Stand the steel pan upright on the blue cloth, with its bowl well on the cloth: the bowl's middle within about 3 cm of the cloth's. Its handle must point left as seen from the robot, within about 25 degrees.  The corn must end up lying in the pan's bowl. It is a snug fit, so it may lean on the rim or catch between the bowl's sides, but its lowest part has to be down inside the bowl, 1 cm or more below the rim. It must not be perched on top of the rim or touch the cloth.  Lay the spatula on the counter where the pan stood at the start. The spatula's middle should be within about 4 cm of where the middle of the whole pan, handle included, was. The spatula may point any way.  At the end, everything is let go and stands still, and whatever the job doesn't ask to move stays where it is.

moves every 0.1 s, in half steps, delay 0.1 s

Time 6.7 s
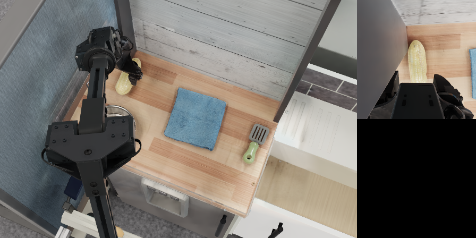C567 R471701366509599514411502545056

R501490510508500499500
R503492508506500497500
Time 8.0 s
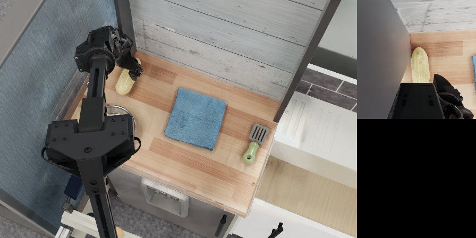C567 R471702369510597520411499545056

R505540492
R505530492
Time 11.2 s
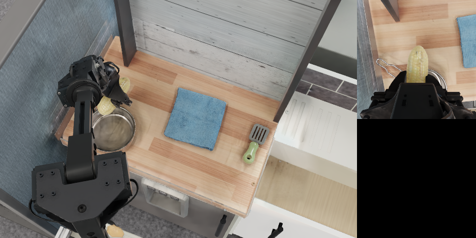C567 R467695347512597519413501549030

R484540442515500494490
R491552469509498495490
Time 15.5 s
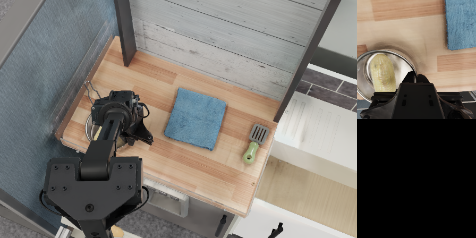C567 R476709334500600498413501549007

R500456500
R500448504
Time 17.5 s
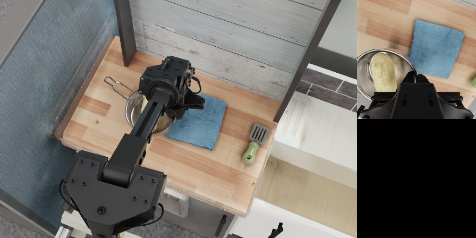C567 R498696343501600500400501505006

R590526524496472502494
R578538520498482502494
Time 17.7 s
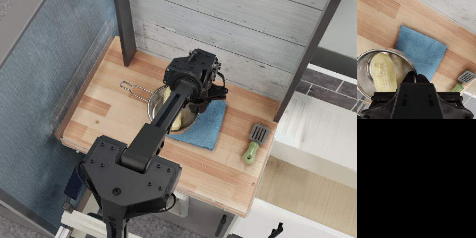C567 R508697346502600500400502491006

R547550511498490502494
R524556503
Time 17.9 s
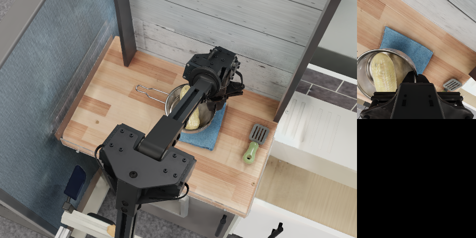C567 R514700348501600499401501485006

R508546503
R500536500
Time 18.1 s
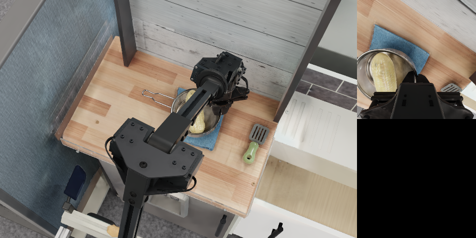C567 R516705348501600498401501484006

R498522498500502502515
R498512500500500502515
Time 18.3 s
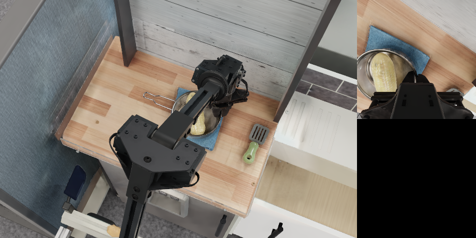C567 R516707348501600498401500484007

R500508500500500502511
R500508500
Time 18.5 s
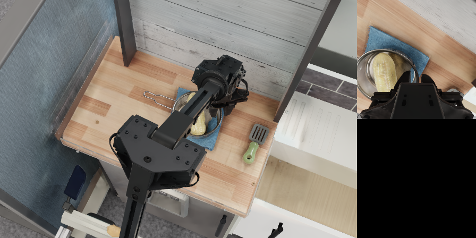C567 R516707348501600498401501484019

R498510498
R496508498
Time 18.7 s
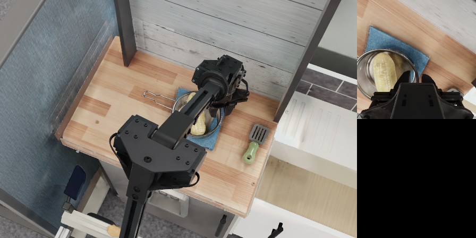C567 R516707348501600498401500484019

R498506498
hold
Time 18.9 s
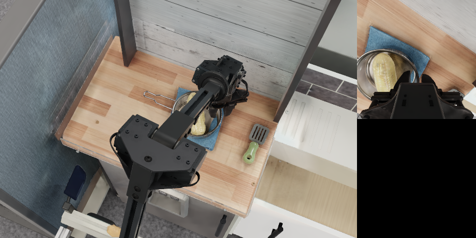C567 R516707348500600498401500484019

hold
hold
hold
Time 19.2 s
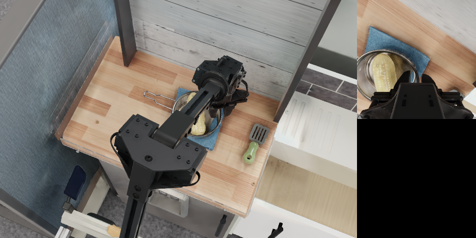C567 R516708348500600498401500484019

hold
R500476500
R500454500
R515450475505522492500
R535450455514544481500
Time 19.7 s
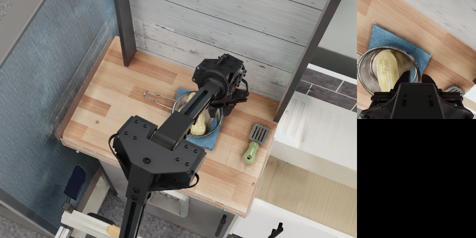C567 R516704347500600498401499487019

R545470434513556475512
R548486429511562471512
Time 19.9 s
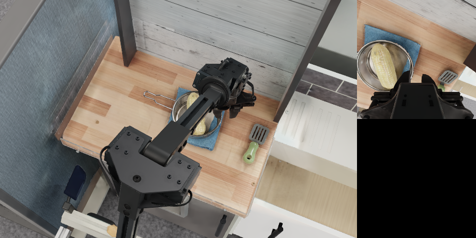C567 R521700343507600503400507505022

R544494428507554475507
R542496430504544480500
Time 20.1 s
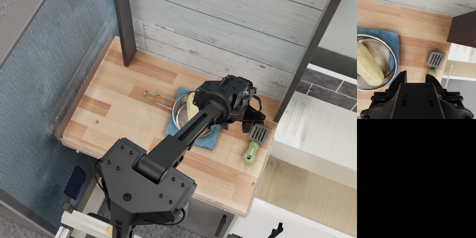C567 R527699336517598503405516528031

R533506449503524488500
R522516466500506496500
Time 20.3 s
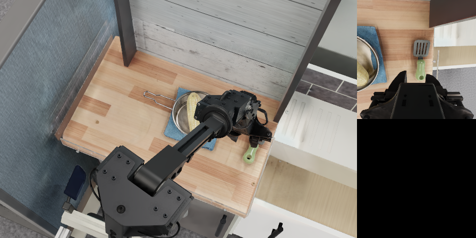C567 R532700330523597502411521541031

R510510481
R505504492
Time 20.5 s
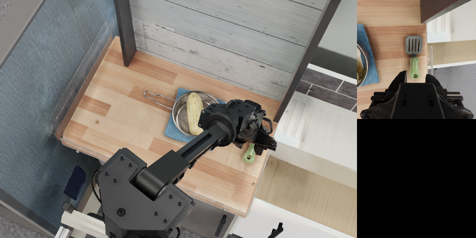C567 R534701327524597502413521544031

hold
hold
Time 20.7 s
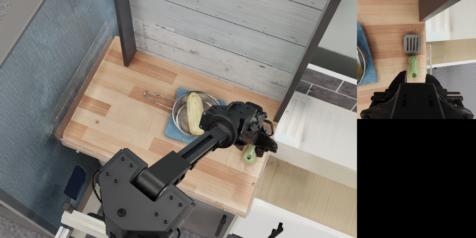C567 R534701327524597502413521544031

hold
hold
hold
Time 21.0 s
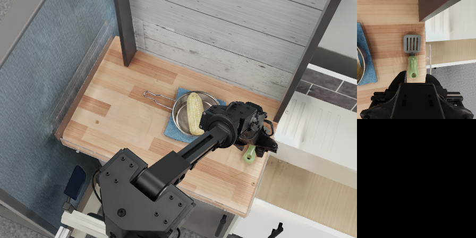C567 R534701327525597502413521544031

hold
hold
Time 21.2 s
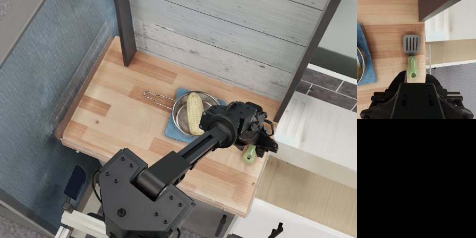C567 R534701327525597502413522543031

R500516500
R500534500
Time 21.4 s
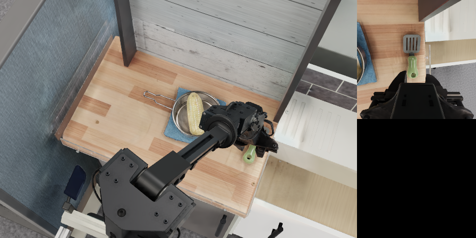C567 R534701327526597502412522543031

R498546498
R496546498
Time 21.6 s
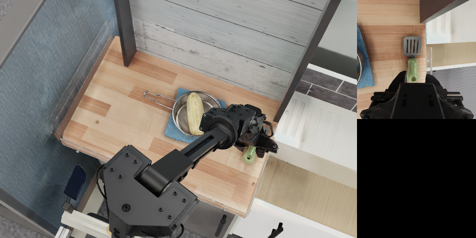C567 R535704327526596503412523542031

R496534498
R496528498
